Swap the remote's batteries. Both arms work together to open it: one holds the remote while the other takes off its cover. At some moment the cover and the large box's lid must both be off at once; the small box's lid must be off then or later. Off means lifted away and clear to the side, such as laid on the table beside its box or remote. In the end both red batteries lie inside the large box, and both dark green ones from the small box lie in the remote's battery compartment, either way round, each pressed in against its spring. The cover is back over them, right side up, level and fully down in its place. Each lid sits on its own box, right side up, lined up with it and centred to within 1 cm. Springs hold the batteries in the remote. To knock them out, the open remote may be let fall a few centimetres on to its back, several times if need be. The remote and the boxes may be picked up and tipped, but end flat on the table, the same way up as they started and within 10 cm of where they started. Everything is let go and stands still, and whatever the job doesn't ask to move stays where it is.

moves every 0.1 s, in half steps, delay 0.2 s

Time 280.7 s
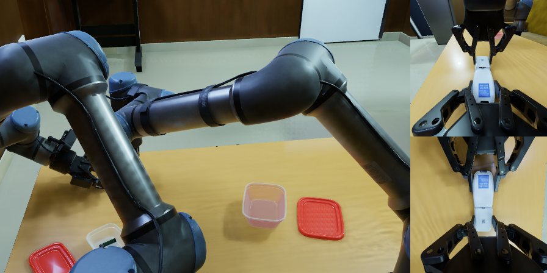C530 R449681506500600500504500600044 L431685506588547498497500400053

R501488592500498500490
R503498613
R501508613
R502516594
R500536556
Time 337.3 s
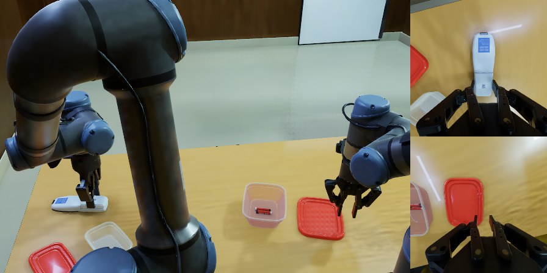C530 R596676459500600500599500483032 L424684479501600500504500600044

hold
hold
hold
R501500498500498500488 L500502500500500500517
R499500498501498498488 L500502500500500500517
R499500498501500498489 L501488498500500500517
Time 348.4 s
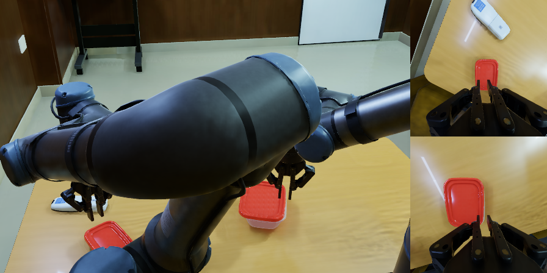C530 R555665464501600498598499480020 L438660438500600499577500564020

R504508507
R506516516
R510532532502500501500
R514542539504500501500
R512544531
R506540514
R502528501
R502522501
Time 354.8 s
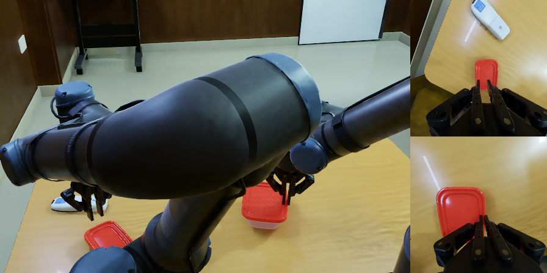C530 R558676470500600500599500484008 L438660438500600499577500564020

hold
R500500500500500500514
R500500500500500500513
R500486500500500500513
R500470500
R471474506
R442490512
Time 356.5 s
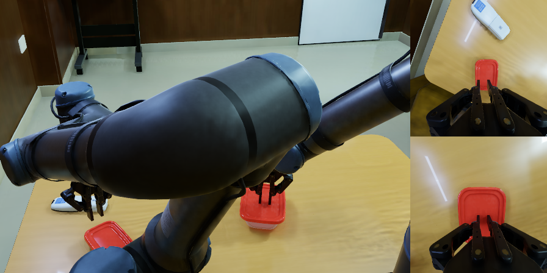C530 R544677473500600500599500484020 L438660438500600499577500564020

R502492499
R502480499
R508452494
R508428494
R518418487
R525422480
R522442481
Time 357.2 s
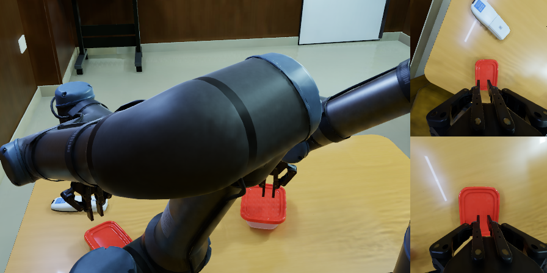C530 R547668471501600500599499484020 L438660438500600499577500564020

R514458487
R506482495
R500490500
R498498501
R498498501
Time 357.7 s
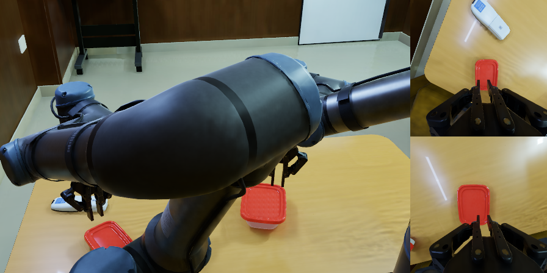C530 R551659468501600500599499484020 L438660438500600499577500564020

hold
hold
hold
hold
hold
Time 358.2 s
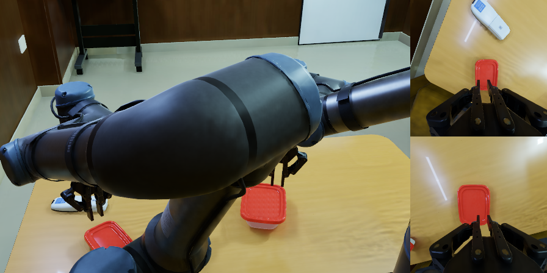C530 R551659468501600500599499484020 L438660438500600499577500564020

hold
hold
hold
hold
hold
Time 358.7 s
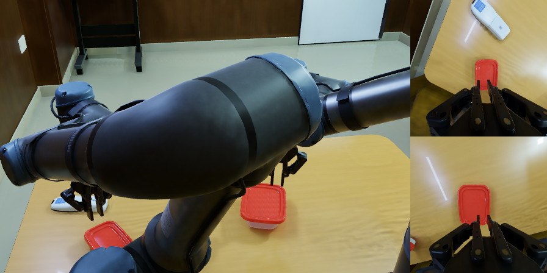C530 R550658468500600500599500484020 L438660438500600499577500564020

hold
hold
hold
hold
hold
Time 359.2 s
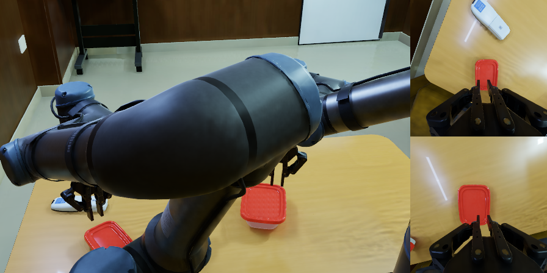C530 R550658468500600500599500484020 L438660438500600499577500564020

done
